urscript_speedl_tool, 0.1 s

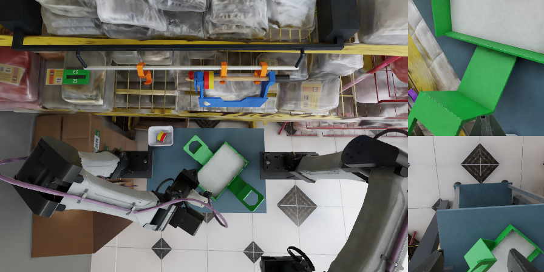R 159 540 -254, -12 98 -19, -99 -11 3, 43. L -45 706 -35, 36 79 50, -50 61 -61, 0. Camera 775, -2 99 13, 100 2 0

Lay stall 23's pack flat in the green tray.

speedl(in_tool([0.000, 0.000, 0.000, 0.00, 0.00, 0.00]), a=5) # right
rq_move(129) # right
speedl(in_tool([-0.256, -0.075, -0.024, -1.06, -0.28, -0.87]), a=5) # left
rq_move(255) # left
